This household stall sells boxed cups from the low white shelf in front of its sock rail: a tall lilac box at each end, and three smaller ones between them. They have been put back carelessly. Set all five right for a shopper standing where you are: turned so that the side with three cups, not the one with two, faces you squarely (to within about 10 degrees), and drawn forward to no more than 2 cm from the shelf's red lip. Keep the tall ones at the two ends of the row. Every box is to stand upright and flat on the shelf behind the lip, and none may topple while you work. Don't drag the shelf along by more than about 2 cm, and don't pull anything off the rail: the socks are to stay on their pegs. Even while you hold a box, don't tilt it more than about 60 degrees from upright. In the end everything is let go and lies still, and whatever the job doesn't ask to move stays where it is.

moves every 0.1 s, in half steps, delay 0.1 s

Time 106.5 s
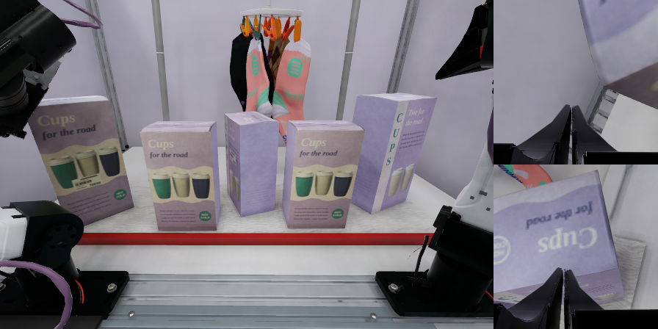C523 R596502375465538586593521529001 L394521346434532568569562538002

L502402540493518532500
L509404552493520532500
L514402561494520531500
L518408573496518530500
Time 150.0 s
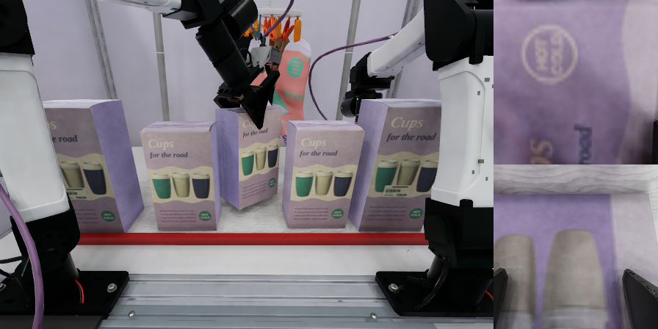C523 R576563376500597476600500499075 L502529383551579533557498418081

L542456513514576476490
L544456505514576476490
L545460498511576475490
L545464470510576476490
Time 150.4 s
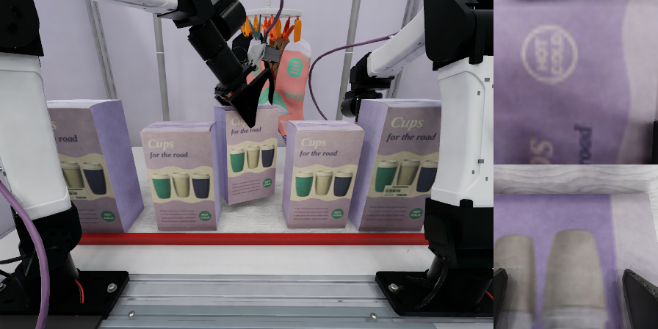C523 R576563376500597476600500499075 L501528383558579520533499406081

L544466448507576475490
L545466424507564475490
L546464410504554475490
L545462401503542473490
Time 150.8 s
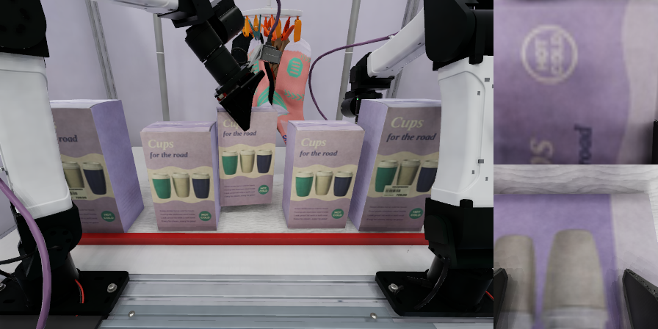C523 R576563376500597476600500499075 L501529377560579506511500401081

L542460396501534474490
L540460416500526472490
L539462435499518473490
L540470448499512473490
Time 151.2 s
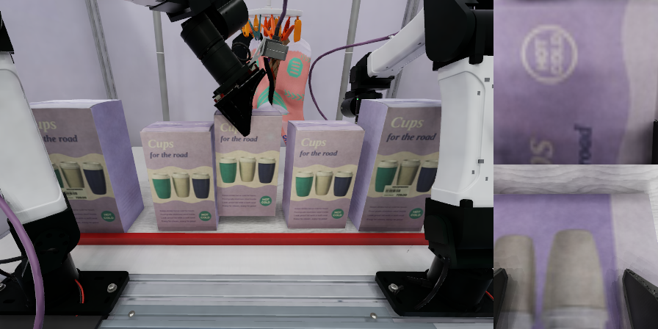C523 R576563376500597476600500499075 L502528364562579501501500400081

L541474463498510476490
L537480477500508479490
L535482492500506484490
L528486500501504486490
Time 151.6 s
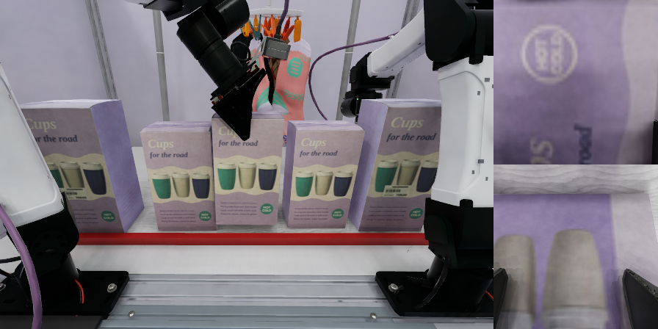C523 R576563376500597476600500499075 L502528359561579499500499400081

L526492501500504488490
L524496498499504489490
L522500499500504491490
L521504500499504494490
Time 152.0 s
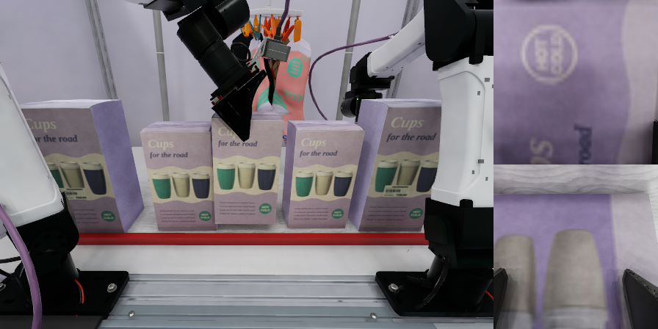C523 R576563376500597476600500499075 L502529359561579500501499400081

L520504498499504494490
L520502498499504494490
L521502500498504492490
L521502500498504492490
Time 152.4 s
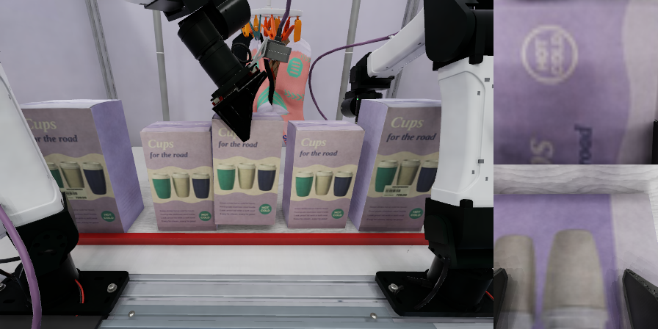C523 R576563376500597476600500499075 L502529359560580501501500400081

L521502500498504492490
L521502500498506492490
L519500501498504492490
L518498499498504492490
L518498499498504492490
